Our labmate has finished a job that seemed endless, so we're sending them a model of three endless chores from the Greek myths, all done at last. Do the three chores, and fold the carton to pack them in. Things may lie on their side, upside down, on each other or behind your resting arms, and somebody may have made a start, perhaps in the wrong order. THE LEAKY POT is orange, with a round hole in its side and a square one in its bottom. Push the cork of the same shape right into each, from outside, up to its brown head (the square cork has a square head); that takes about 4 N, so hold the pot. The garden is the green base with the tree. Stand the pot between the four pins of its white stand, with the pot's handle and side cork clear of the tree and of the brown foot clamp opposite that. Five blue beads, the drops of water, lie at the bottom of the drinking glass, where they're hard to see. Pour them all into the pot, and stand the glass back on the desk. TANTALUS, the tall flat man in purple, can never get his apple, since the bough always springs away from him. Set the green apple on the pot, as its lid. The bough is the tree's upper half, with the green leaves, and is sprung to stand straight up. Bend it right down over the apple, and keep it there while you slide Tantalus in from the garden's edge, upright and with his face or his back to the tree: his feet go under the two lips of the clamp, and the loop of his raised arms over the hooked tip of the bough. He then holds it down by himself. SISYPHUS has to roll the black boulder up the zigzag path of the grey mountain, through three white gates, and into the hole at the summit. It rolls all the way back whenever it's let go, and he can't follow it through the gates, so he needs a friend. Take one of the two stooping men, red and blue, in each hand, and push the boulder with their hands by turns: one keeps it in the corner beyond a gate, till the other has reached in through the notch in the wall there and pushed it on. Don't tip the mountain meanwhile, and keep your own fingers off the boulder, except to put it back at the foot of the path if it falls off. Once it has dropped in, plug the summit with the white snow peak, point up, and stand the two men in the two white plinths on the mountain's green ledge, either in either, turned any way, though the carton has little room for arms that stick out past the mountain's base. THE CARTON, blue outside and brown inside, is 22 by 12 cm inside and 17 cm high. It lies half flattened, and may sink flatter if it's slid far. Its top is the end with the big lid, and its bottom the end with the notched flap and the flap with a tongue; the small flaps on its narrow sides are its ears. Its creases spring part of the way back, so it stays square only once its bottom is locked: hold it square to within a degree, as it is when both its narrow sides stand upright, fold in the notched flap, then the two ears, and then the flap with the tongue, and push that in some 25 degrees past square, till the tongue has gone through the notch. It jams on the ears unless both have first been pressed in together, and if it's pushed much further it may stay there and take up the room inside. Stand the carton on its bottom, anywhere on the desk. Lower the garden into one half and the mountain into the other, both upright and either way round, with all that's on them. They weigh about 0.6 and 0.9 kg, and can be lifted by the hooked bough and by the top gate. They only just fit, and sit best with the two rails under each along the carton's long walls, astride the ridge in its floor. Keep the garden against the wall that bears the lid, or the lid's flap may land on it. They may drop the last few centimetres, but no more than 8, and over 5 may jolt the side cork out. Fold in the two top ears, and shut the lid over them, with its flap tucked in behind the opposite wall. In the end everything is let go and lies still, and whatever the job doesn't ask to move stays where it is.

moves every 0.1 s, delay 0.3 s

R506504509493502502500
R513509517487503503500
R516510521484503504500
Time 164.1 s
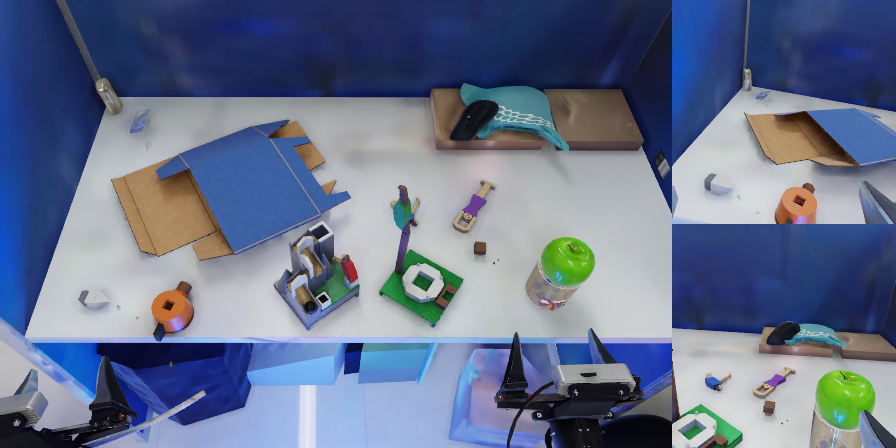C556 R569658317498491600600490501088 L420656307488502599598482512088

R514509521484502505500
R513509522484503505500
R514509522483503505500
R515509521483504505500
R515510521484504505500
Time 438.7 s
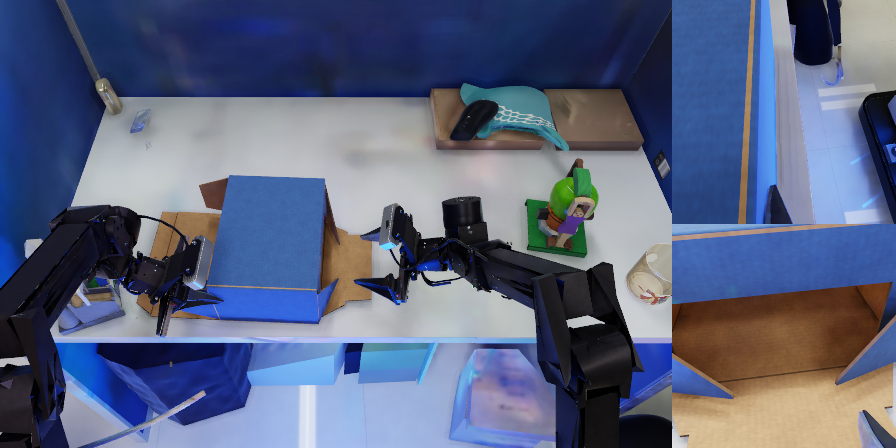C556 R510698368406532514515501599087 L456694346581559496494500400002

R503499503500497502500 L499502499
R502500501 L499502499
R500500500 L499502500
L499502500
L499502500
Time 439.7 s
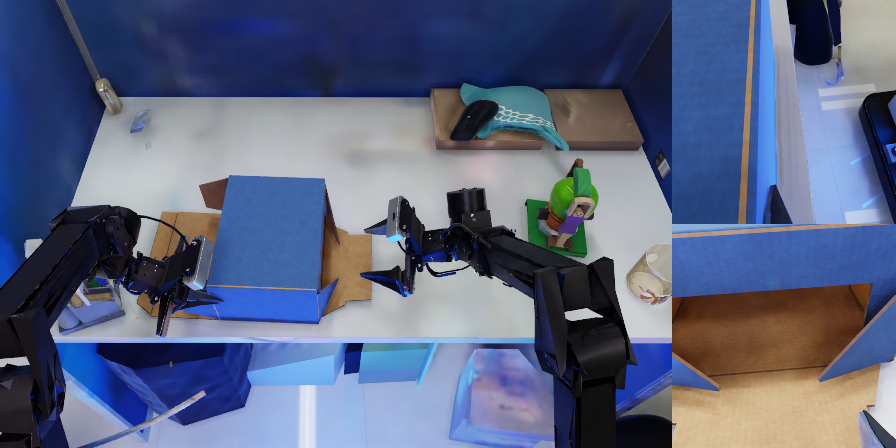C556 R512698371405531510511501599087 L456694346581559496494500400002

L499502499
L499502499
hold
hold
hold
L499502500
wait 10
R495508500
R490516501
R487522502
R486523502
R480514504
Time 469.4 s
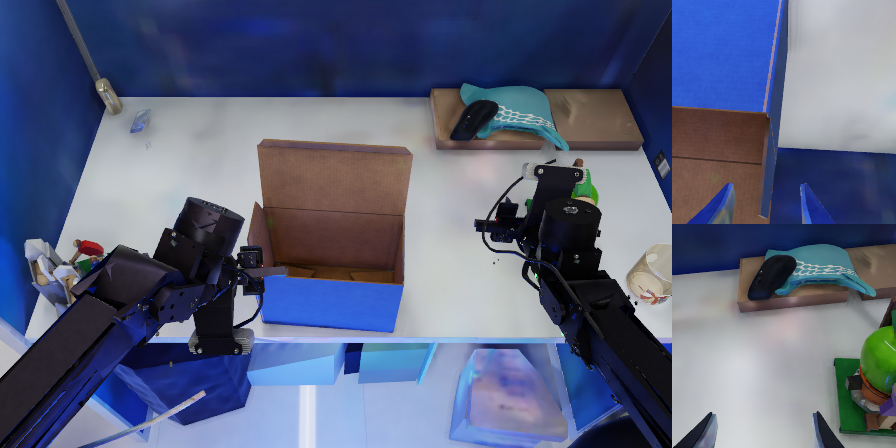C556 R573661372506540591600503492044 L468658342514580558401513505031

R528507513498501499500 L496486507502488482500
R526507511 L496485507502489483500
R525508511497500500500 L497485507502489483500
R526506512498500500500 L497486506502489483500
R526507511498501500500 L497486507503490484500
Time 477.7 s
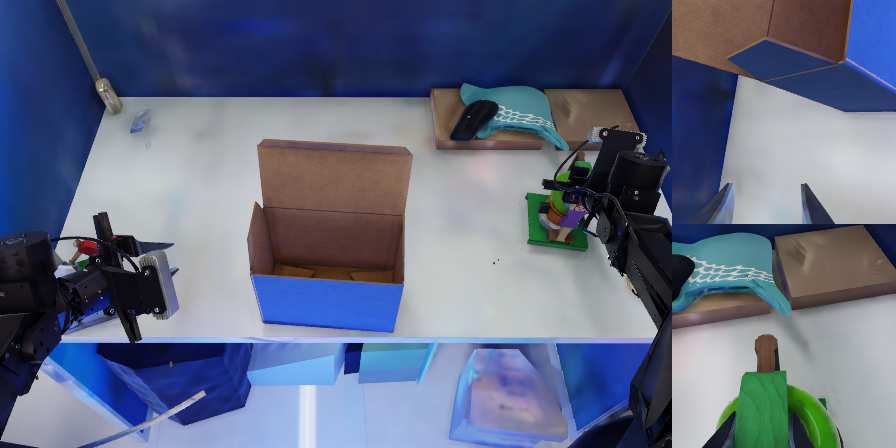C556 R607672396514548586599501484022 L446655344562543566517574435031

R482458487507500498490 L499500503494498488500
R480457483507501498490 L499502503494498487500
R480456484508501499490 L499501503494498487500
R480457484508501499490 L499500503494498487500
R480459483507501499490 L500501503493498487500
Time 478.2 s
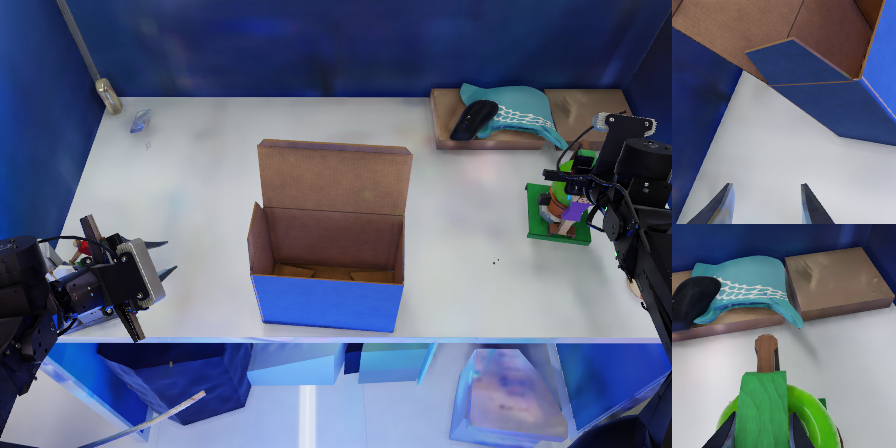C556 R602660390514547587599501484022 L445656345567536565534564431031

R481459482506501499490 L500501504493499487500
R482459482506502499490 L500501504493499487500
R482459483507502499490 L500501504493499487500
R481458483507502499490 L500501504493499487500
R481456482508502499490 L499502504492500488500
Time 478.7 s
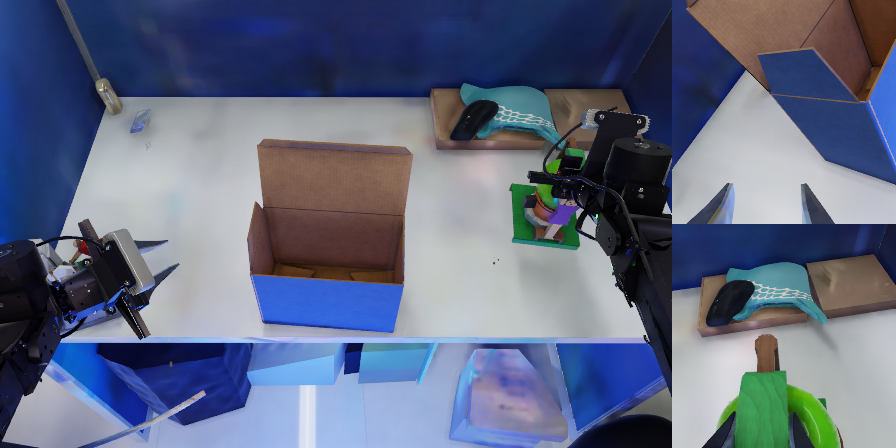C556 R589648379511546588599503486022 L445657346572527564548546426031

R481457483508502499490 L499502504493500488500
R482456483508502499490 L500503504492500488500
R482457482508502500490 L500502505492500488500
R483458481508503500490 L499502505492501488500
R482458482507503500490 L499502505492501488500
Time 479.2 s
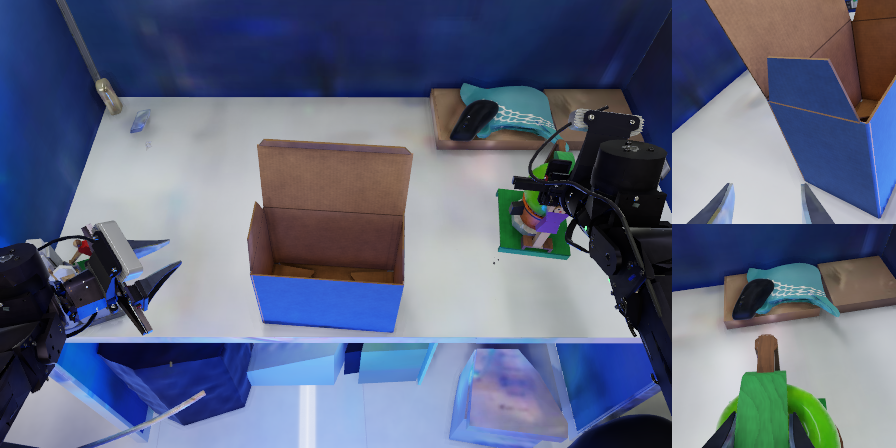C556 R579638369510546588599503487022 L445659348577519561556526421031

R482458482507503500490 L500503505492501489500
R484459481507503500490 L500502506492501489500
R483460481507503500490 L499501504495500493500
R482461481507504501490 L499499502498500497500
R483463483507504501490 L499499501
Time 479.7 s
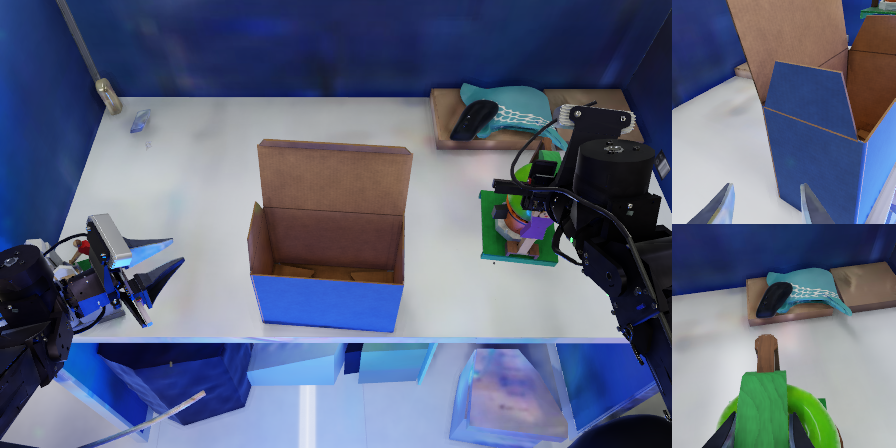C556 R568627359509545589599503488022 L446661350581511557557504418031

R480466486507504501490
R477468489507505501490 L498499501
R478472492507505501490 L498498501
R476478497507505501490 L498499501
R474480500506506501490 L499499501
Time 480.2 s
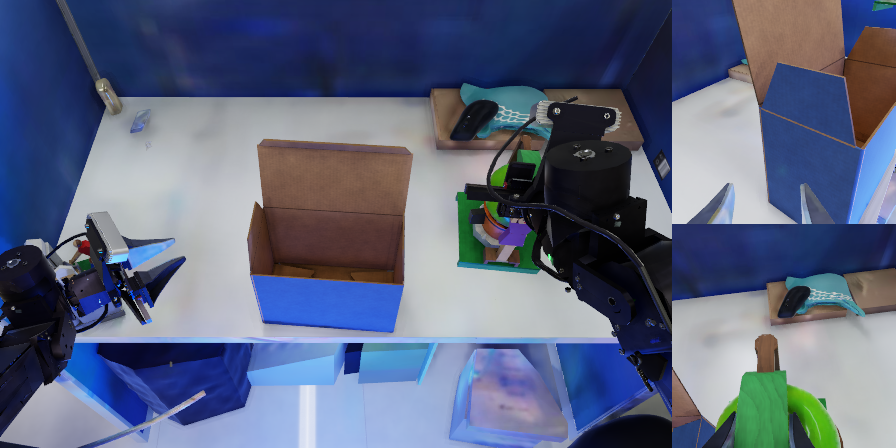C556 R555616350507544590599503490022 L446662351582509556557499418031

R476481502506506501490 L499499501
R475482502507506502490 L499499501
R475482503507506501490 L499499501
R479483503507507501490 L499499501
R478484504507507501490 L499499501
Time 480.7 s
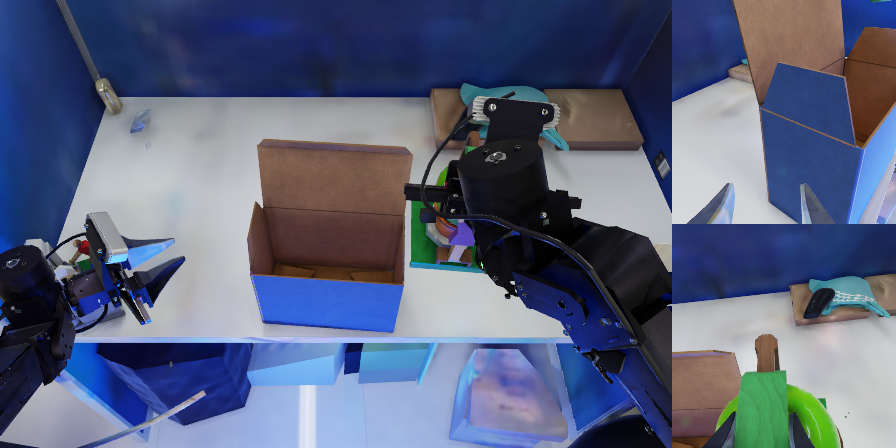C556 R538612347505543590600504492022 L446662351582509556557499418031

R476485504507507501490 L499499501
R484485503506507501490 L499499501
R484487503506507501490 L499499501
R481487504506508500490
R478490508506508500490
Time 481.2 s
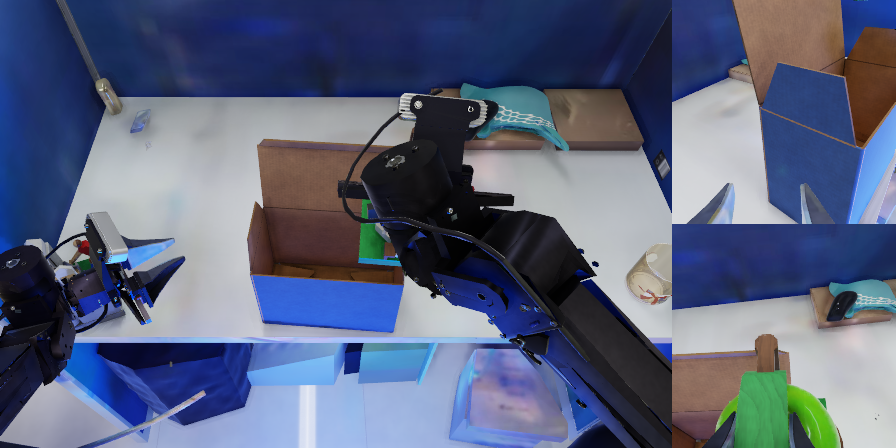C556 R522611348505541591600505493022 L446662351582509556557499418031

R479494508505506500490
R492492505505507500490
R506494508505507500490
R515497511504508500490
R514498512504507500490
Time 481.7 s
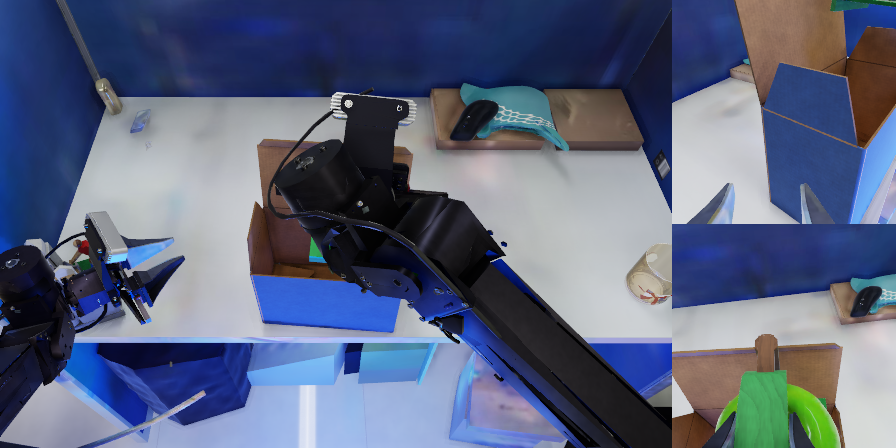C556 R507613350504542591600505493022 L445661351582509557557499418031

R511492508505505500490
R508492507504504501490
R508491506505504502490
R509491506505504502490
R509491507505505501490
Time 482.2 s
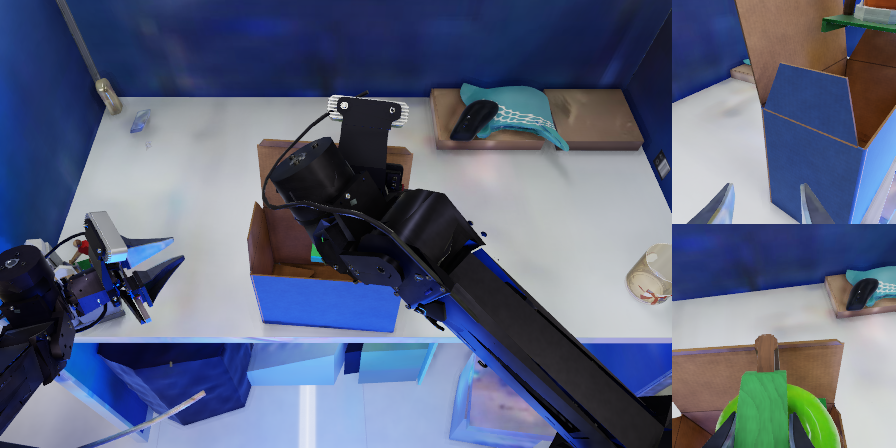C556 R508618353507545589599503490022 L445661351582509557557499418031

R510489506505505501490
R510489506505505501490
R508490506505504501490
R507489505505504500490
R507487503506504500490
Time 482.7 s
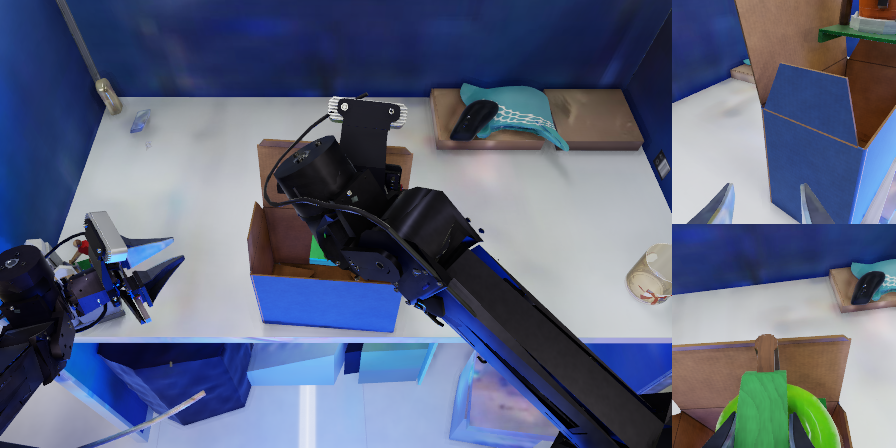C556 R508621355506547588600504491022 L445661351582509557557499418031

R508485502506505500490
R508485502506505501490
R509485502506505501490
R508485502506505500490
R508485502506505500490
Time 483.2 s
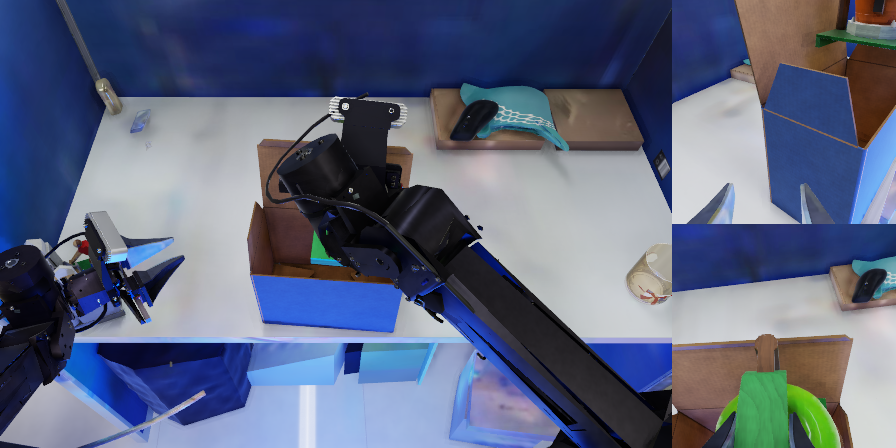C556 R508622356506548588600504491022 L445661351582509557557499418031

R508485502506505500490
R508486502506505500490
R509486502506505500490
R509487502505505500490
R508487502505505500490
R508488501505505500490
R508490502505505499490
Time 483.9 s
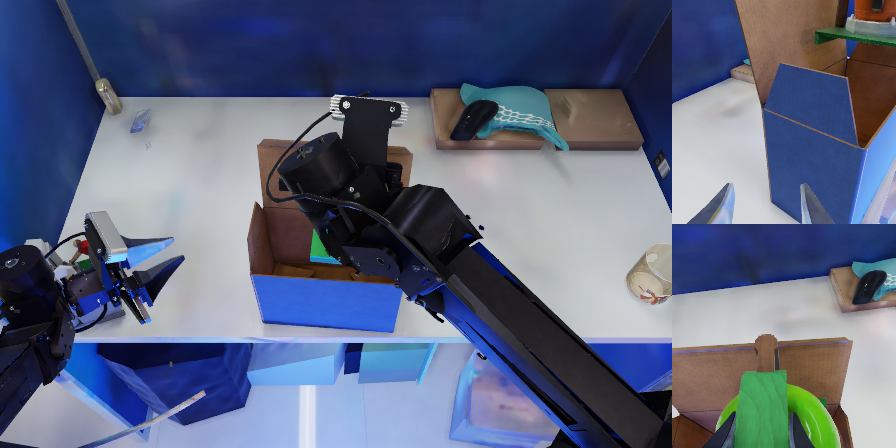C556 R508622356506547588599505491022 L445661351582509557557499418031

R508491502505505499490
R508491502505505499490
R508489502505504500490
R509488502505504500490
R508487501505504500490
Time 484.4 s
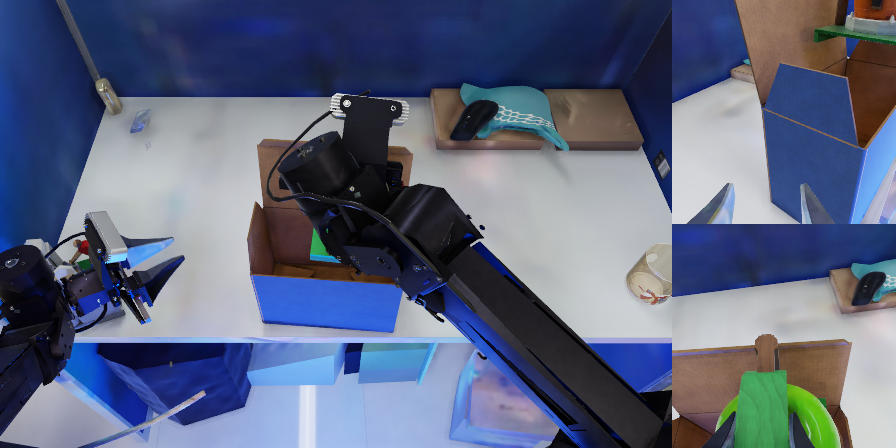C556 R508621356506547588599505491022 L445661351582509557557499418031

R508487500505504500490
R508487500505504500490
R509487501505504500490
R509487501505505500490
R508487501505504500490
R509487501505504500490
R508488501505504500490
R508488500505504500490
R508487500505504501490
R509486501505505501490
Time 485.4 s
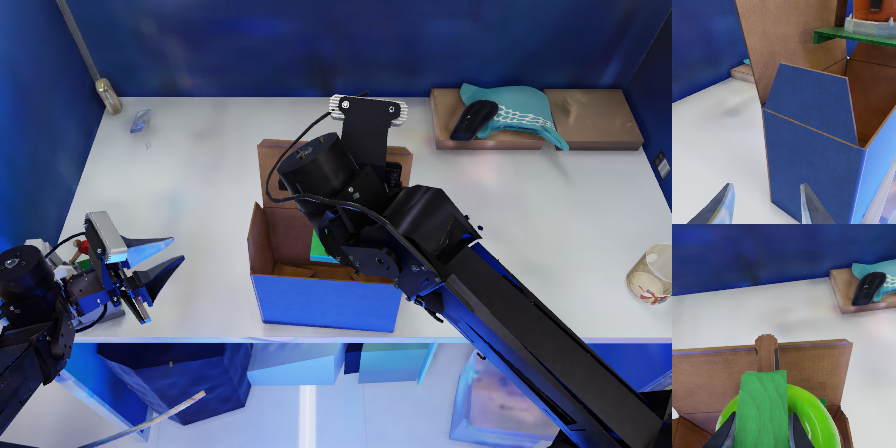C556 R508622357506546588600504491022 L445661351582509557557499418031

R508487501505505500490
R508487501505504500490
R508490501504504500490
R508490501504504500490
R507490501504504500490
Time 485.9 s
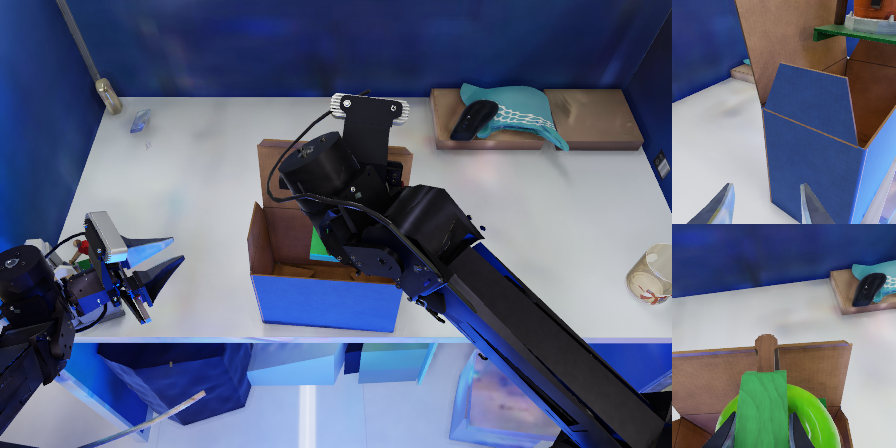C556 R508621356506546589599505491022 L445661351582509557557499418031

R507490501504504500490
R507490501504504500490
R508495502503504499490
R509501503503504498490
R509506504502503498490
R509506504502502498490
R508502504503502499490
R505500503503501500490
R504499503
R503496501
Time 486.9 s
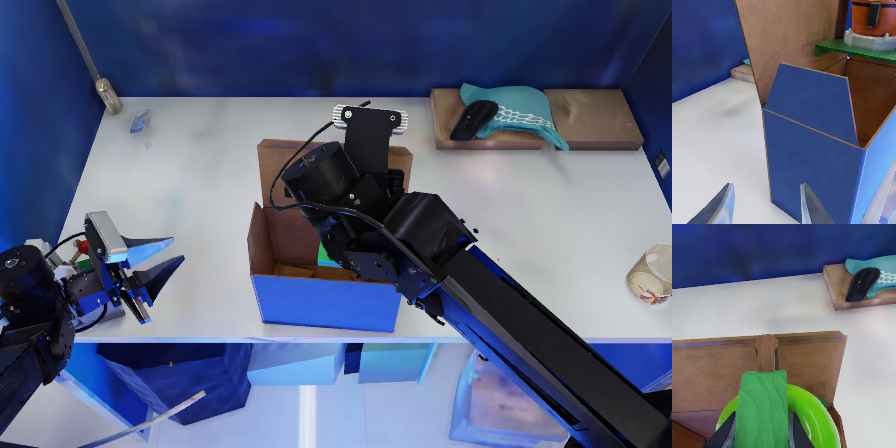C556 R510627358509547588599501490022 L445661351582509557557499418031

R503496501502501500490
R504497502
R505500502502501499490
R504500502
R504496501
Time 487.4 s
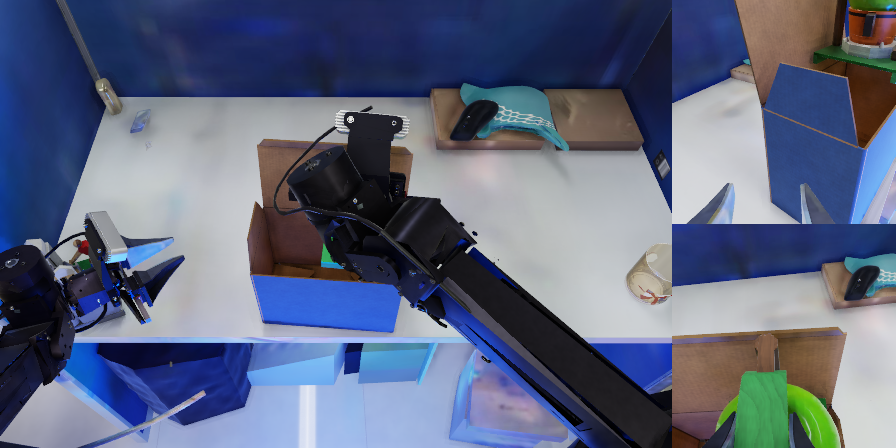C556 R510629359509547588599501490022 L445661351582509557557499418031

R503492501
R503491500
R503491500
R503491500
R503492500
